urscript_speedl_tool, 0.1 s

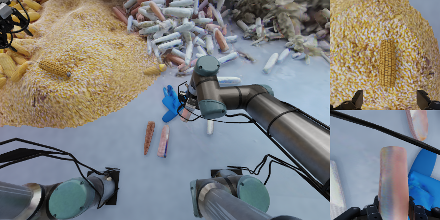R 139 655 291, 0 100 -1, -91 0 42, 45. L -584 433 475, -7 100 2, -33 -1 -94, 88. Camera 753, 1 93 38, 100 -1 0

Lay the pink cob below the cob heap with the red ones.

speedl(in_tool([0.177, -0.008, 0.050, 0.00, 0.01, -0.26]), a=5) # right
rq_move(241) # right
speedl(in_tool([0.000, 0.000, 0.000, 0.00, 0.00, 0.00]), a=5) # left
rq_move(1) # left
